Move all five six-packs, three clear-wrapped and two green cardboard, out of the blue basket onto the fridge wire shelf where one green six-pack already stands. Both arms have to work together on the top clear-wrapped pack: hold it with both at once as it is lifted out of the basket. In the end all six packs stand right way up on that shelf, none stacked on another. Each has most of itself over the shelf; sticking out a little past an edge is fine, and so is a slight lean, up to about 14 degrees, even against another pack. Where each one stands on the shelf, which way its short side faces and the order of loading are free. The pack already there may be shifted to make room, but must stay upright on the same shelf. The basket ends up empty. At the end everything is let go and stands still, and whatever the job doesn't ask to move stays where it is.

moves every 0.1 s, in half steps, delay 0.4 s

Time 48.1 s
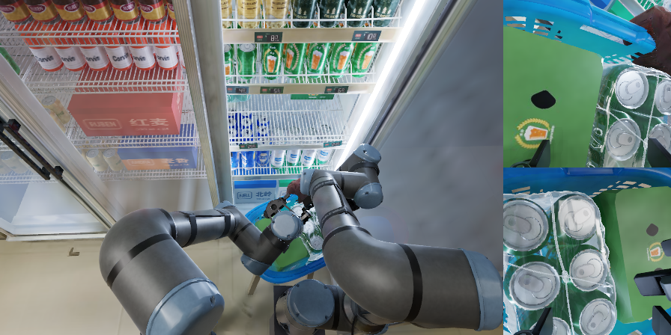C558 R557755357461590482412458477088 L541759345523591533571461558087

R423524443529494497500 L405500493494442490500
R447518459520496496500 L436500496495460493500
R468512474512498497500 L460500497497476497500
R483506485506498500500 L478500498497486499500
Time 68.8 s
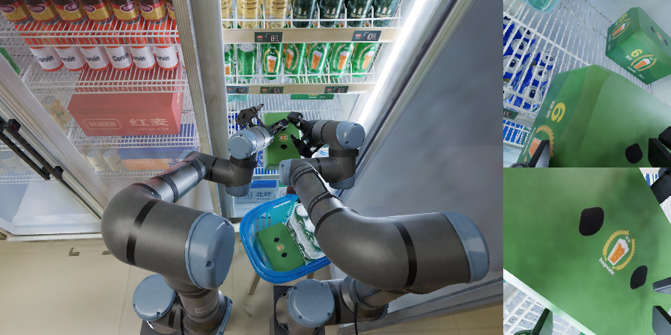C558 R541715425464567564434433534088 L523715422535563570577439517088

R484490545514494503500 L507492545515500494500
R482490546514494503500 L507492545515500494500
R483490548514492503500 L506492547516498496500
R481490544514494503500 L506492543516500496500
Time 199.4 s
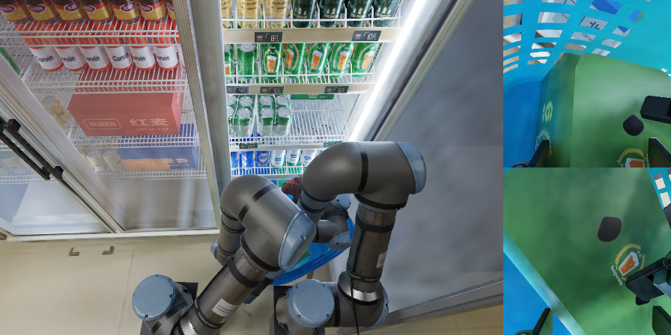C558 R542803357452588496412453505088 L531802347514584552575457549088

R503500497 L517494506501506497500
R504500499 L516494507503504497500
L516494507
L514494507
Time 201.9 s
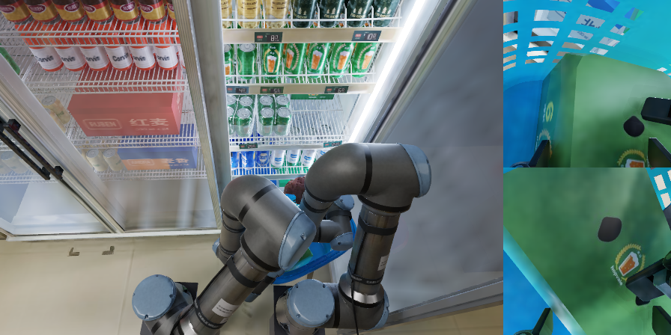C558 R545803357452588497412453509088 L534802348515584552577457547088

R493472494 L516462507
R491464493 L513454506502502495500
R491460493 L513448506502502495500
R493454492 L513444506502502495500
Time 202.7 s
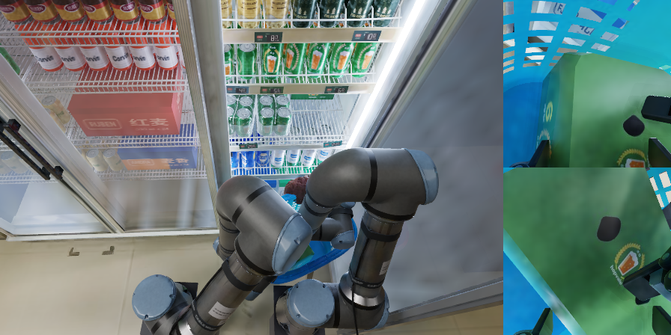C558 R545798358453588498412453508088 L534798348515584552577457547088

R492444497 L511432506504502494500
R492444497 L511432506504500494500
R492444497 L511432506505500496500
R492444497 L511432506505500496500
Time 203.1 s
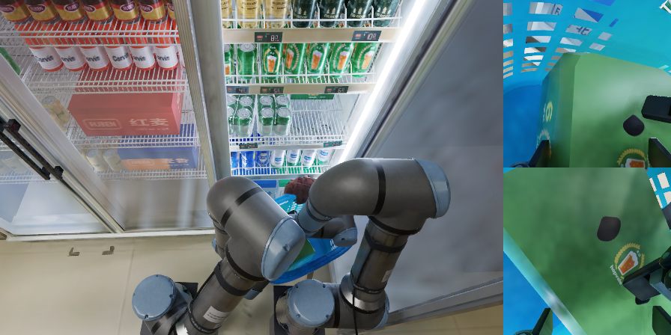C558 R545792358453588497412453508088 L534792348516584552577457547088

R492444497499502503500 L511432506505500496500
R494444496501502504500 L510430504507500495500
R494444496 L510430504507500495500
R494444496 L510430504509502494500
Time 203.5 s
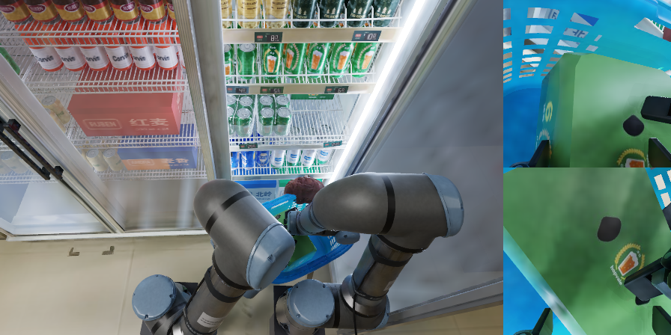C558 R545786358453588497412453508088 L534786348516584552577456546088

R493444499503502503500 L510432504509502494500
R493444499 L510432504509502494500
R493444499 L510432504509502494500
R493444499503500503500 L510432503509500496500
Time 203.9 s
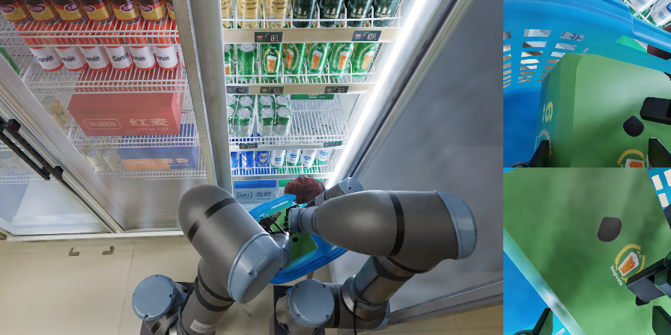C558 R545779358453588498412453508088 L534778348516583553577456546088

R493444499503500503500 L510432503511500496500
R493444499505502502500 L510432503511500496500
R493442499 L510432504510500494500
R493442499 L510432504509500494500
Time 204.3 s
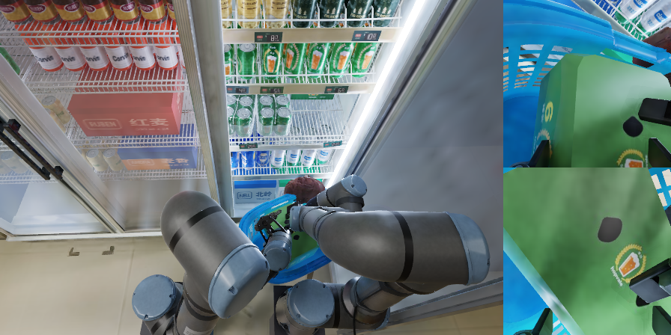C558 R545774357453588500412453508088 L534772348517582555577454545088

R493442499504502500500 L510432504509502494500
R493444499 L510432504509502494500
R494444500504500500500 L510430504510502494500
R494446500 L512432504510502494500
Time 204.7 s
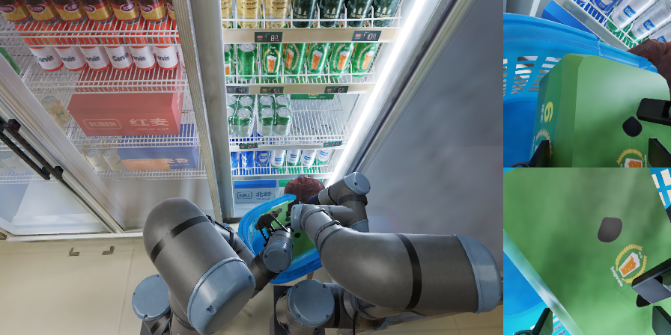C558 R545767357453588502412453507088 L534766348517580558576452543088

R494446500504500500500 L512432504510502494500
R494450500 L512436504509502496500
R494452500 L512440504509502496500
R494456500503502503500 L510444503509500494500
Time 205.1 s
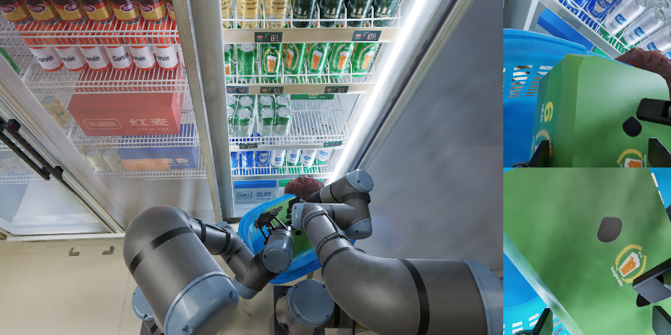C558 R545760357453588504412453507088 L534758348518578560576450542088

R494460500 L510448503507500495500
R494470500 L510458503507500495500
R494480500 L510468504505500496500
R494486500 L510476504
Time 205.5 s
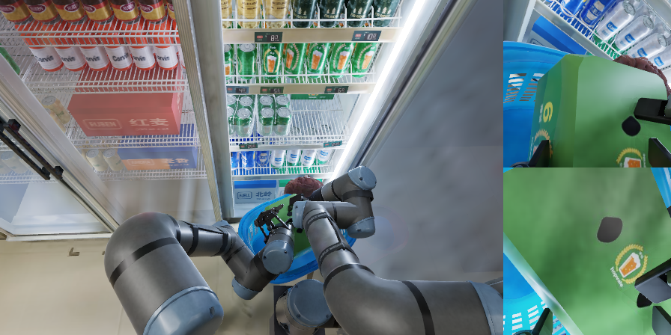C558 R545754358454589506412454506088 L534752348518576562576449540088

R494492500 L510482504
R494494500 L510486504
R493496499 L510486504
R493496499 L510488504
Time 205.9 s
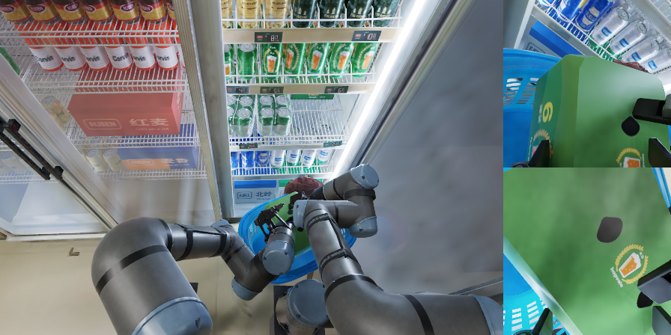C558 R545751358454588507412454506088 L534748348519575564576448539088

R493496499 L510488504
R493496499 L510488504
R493496499 L510488503
R493496499 L510488503
R493496499 L510488503
R491486499501500502500 L510476504
R491474499 L510464504505502496500
R492456501504500500500 L511446506509502494500
R493440503 L512428508510504494500
R497436510507502501500 L516422513512504493500
R502434514507504501500 L519420520512506493500
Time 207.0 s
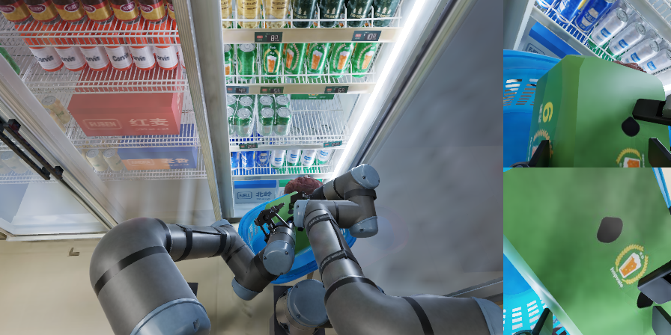C558 R546750358454588507412453506088 L534748348518575564576448539088

R505442522507506501500 L523426525512506493500
R508450525505508502500 L525434531512508493500
R509460529505508502500 L528444536510508494500
R513466532504508500500 L528452538510508494500
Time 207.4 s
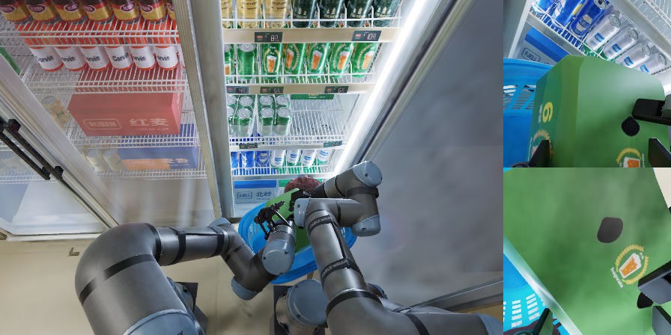C558 R546744358455589509411454505088 L534742348519573566576446537088

R514472535504508500500 L530456542510510494500
R515476537504508500500 L531460544509510494500
R516478539505508502500 L531464546509510494500
R516480539505510502500 L533466545509510494500
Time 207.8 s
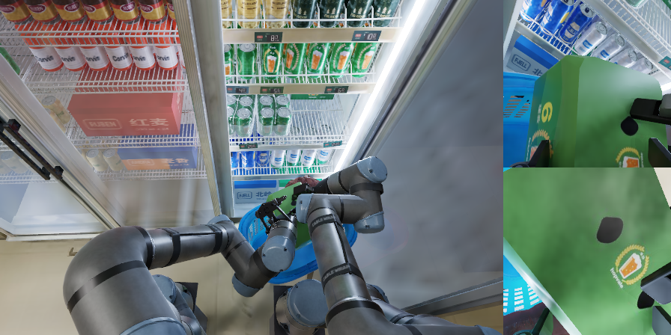C558 R547738361455588513411454506088 L535736351522570568576444533088

R516480541503510503500 L533468545509510494500
R516482539503510503500 L533468545509510494500
R516482541503508503500 L533468545509510494500
R516484541503508501500 L533470545509510494500
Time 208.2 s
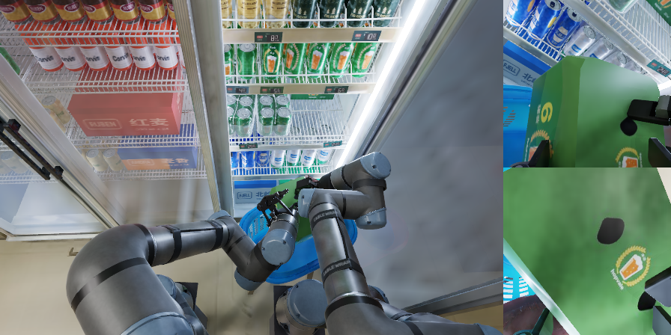C558 R550735365457588517411455508088 L538732356525568569577443529088

R516484541504508500500 L533470545509510494500
R516484541504508500500 L534470547509510494500
R516484541504510500500 L534470547509510494500
R516484541505510502500 L532470547509510494500
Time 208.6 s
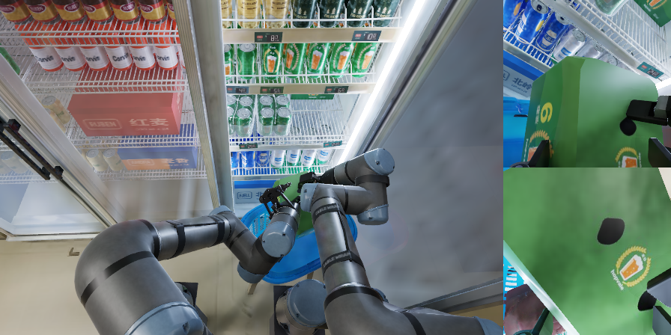C558 R553734370457588520412455511088 L540730361527566570577442525088

R516486541503510503500 L531470546509510494500
R516486541503508503500 L531470546509510494500
R516486539503508501500 L533470545509512494500
R516484539504508500500 L533470545509512494500
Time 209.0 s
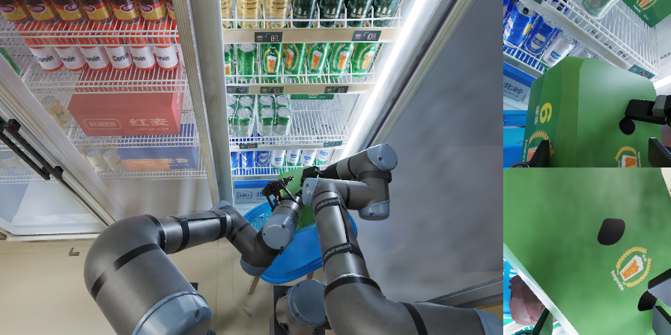C558 R555732375459588524412455513088 L543729366530565570578441521088

R516484539504508500500 L533472545509512494500
R516486539504508500500 L533472545508510493500
R515486542504508500500 L533470545508510493500
R515486542504508500500 L533470545506510493500
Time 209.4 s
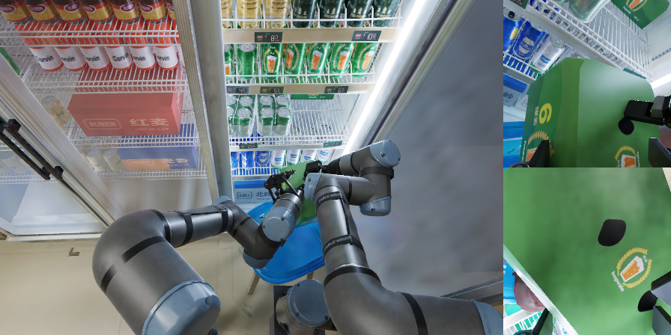C558 R558730380460588527412455516088 L545727371533563571578440517088

R515486542505508502500 L533470545507510495500
R515486542503510503500 L532470543507512495500
R516484539503510503500 L532470543509512494500
R516484539503510501500 L532470543509512494500
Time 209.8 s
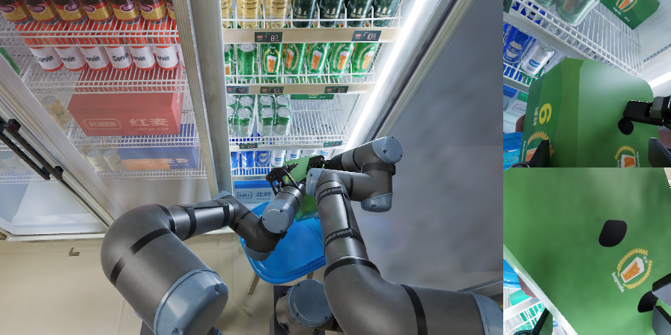C558 R561729384462587530412455518088 L547726376536561571578439513088

R516484539504508500500 L534470542509512494500
R514484540504508500500 L532470543509512494500
R515486542504508500500 L534472542509512494500
R515486542504508500500 L532472543509512494500
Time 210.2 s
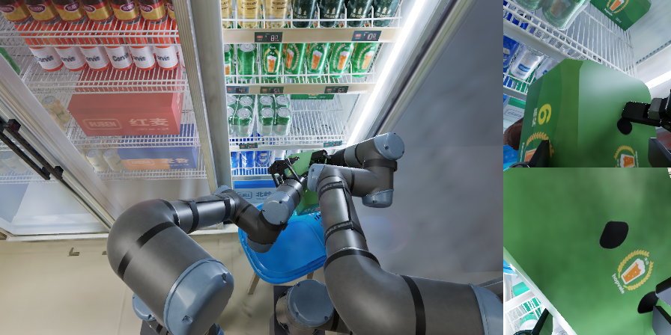C558 R564727389463587533413455521088 L550724382539559570578438509088

R515486542504508500500 L534472540507510495500
R514484540504508500500 L534472540507510495500
R514484540504508500500 L534470540507510495500
R514484540504508500500 L534472540507512495500
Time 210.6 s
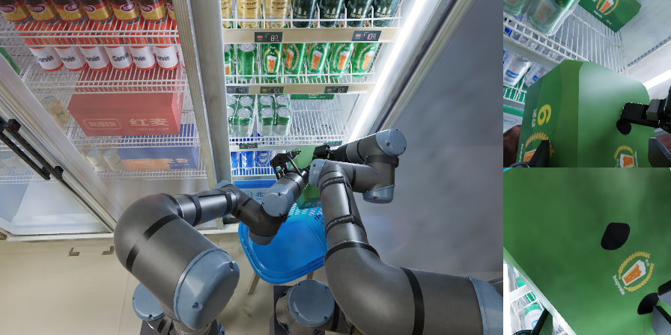C558 R566726393466587536414456524088 L552722387542558570578437505088

R514484540505508502500 L534472540507512495500
R514484540505508502500 L534472540507512495500
R513484542505508502500 L534472540509512494500
R513484542504508500500 L534472540509512494500
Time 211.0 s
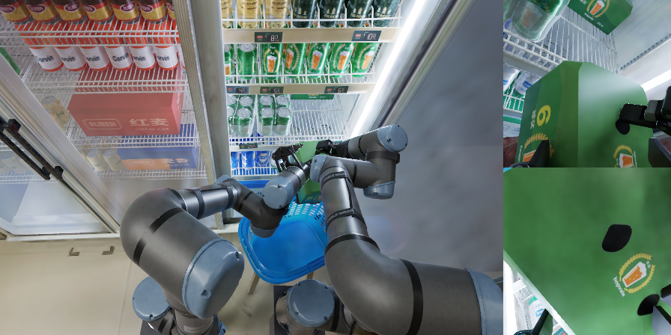C558 R569724398468586539414456526088 L554720392545556570577437501088

R513484542504508500500 L533472539509512494500
R513486542504508500500 L533472539509512494500
R513486542504508500500 L533472539507512495500
R513486542506508500500 L533472539507512495500
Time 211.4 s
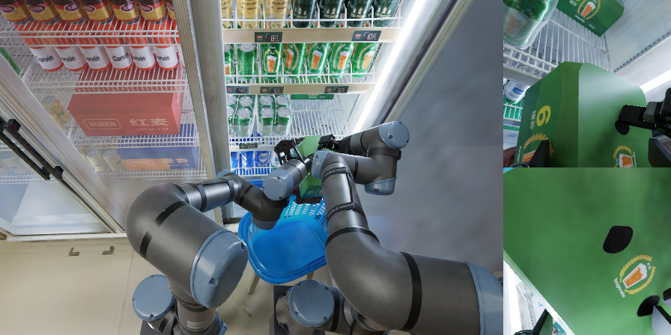C558 R572723402469586541415456528088 L557719396548555569577436498088

R513486542506508500500 L533474539507510495500
R511484543506508500500 L533476539507510495500
R511486543506506500500 L531476539507510495500
R509486544506506500500 L529478540507510495500
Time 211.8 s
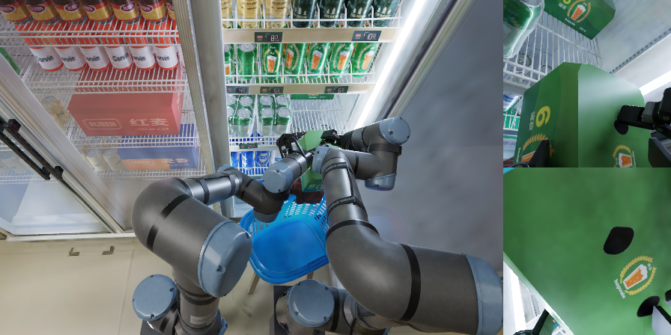C558 R575722407472585544416456531088 L559717402551552568576435493088

R507486545507506501500 L529478540509510494500
R505488545507506501500 L527478541509510494500
R502488547507504501500 L525480540509508494500
R500490548509504501500 L523482540509508494500
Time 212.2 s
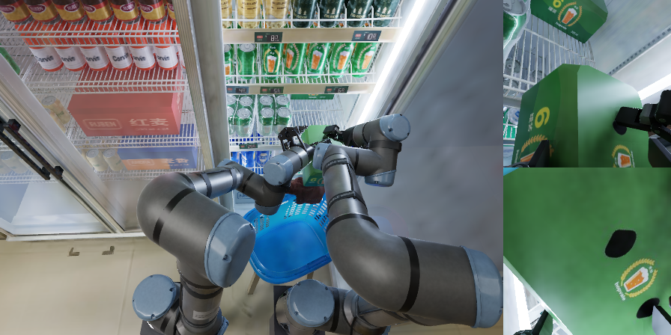C558 R577720412475585547416457533088 L561715407553551568575435490088

R496492549508502499500 L520484539509506494500
R493494548508502499500 L518486538510506494500
R489496548509500501500 L515486537510504494500
R488496546509500501500 L512488536510504494500
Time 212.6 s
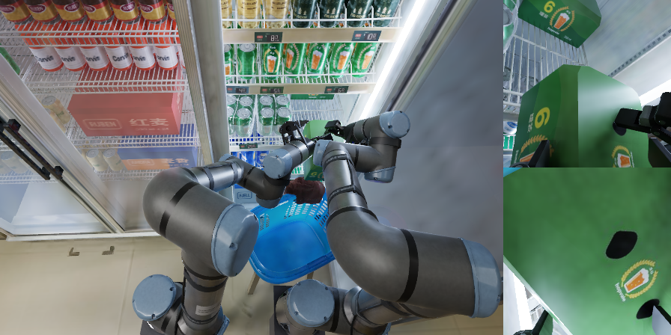C558 R579719417477583550417456535088 L563714413556548568574434486088

R486496546509498501500 L512488534510504494500
R486496545509498501500 L512490534510504494500
R486496545509498501500 L513490533509504496500
R486498545510498503500 L513490533509502496500
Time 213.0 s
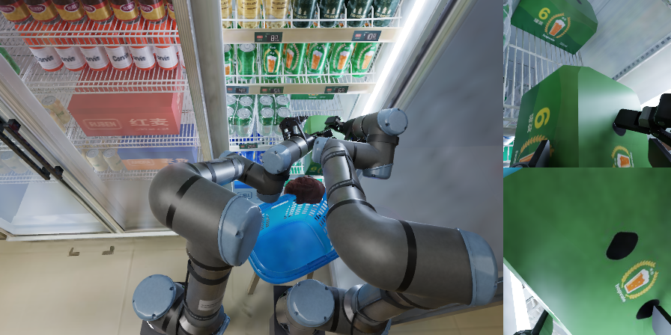C558 R580719421479582553417456535088 L564714417557546568573434484088

R485498547510498503500 L512490536509502496500
R483498550512498502500 L511490539511502496500
R482496551512498502500 L511492539511502496500
R480496551512498502500 L509492539513504495500
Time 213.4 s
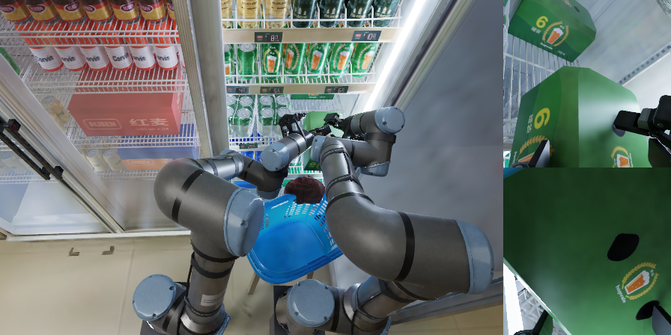C558 R580719426479581555417456534088 L564714422557543570572433482088

R480496553512498504500 L512492540513504495500
R480496553512498504500 L510492541513504495500
R482496551510498504500 L512492536511504496500
R480496551510498504500 L511494537511504496500
